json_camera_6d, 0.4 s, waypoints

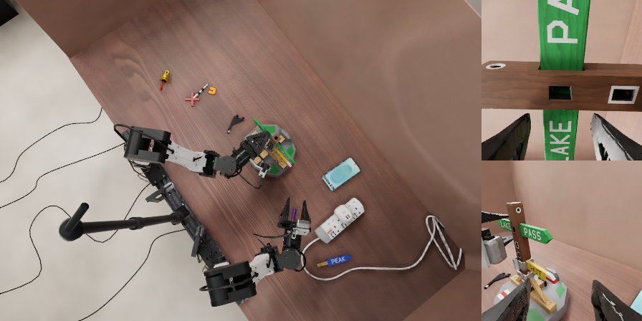R 183 139 1180, 13 -99 10, 99 14 6, 46. L 85 -84 1213, 75 -66 11, -2 14 99, 49. Camera 1406, 0 -15 -99
{"right": {"position": [0.183, 0.139, 1.180], "rotation": [0.072, -0.095, -0.993, 0.989, 0.137, 0.059], "gripper": 0.046}, "left": {"position": [0.085, -0.084, 1.213], "rotation": [0.665, 0.742, -0.091, -0.019, 0.138, 0.990], "gripper": 0.049}}

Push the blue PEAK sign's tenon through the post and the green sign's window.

{"right": {"position": [0.312, 0.159, 1.208], "rotation": [0.331, -0.153, -0.931, 0.831, 0.514, 0.211], "gripper": 0.046}, "left": {"position": [0.039, -0.057, 1.201], "rotation": [0.626, 0.759, -0.177, 0.044, 0.193, 0.980], "gripper": 0.050}}
